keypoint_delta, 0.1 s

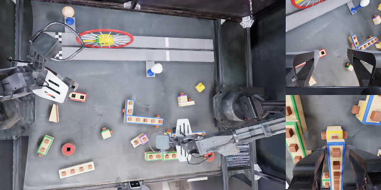R 359 806 -110, 2 100 0, -2 0 100, 31. L -48 623 79, 55 81 20, 78 -42 -46, 49. Camera 870, 27 96 7, 96 -27 0

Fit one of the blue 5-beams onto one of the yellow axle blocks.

R499498501495501529497501467 L500500500504498498497502502
